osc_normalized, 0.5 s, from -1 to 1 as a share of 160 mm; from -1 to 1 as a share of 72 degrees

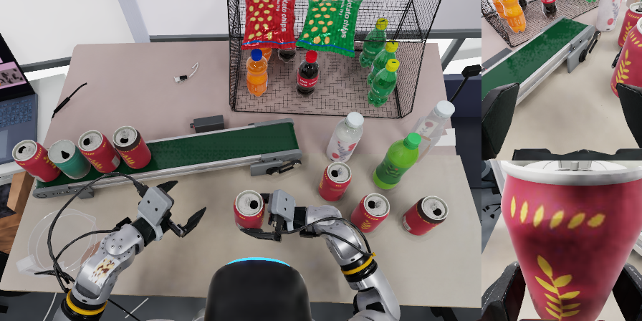R 265 22 123, 12 97 -22, 99 -12 0, 66. L 272 143 196, 74 -58 -35, -64 -76 -8, 80. Camera 10 -6 853, 47 6 -88, 4 -100 -4

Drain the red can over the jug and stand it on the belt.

[0.027, 0.223, 0.045, -0.017, -0.016, 0.047, -0.22, -0.167, -0.121, 0.072, 0.012, 0.030, -0.150, -0.99]
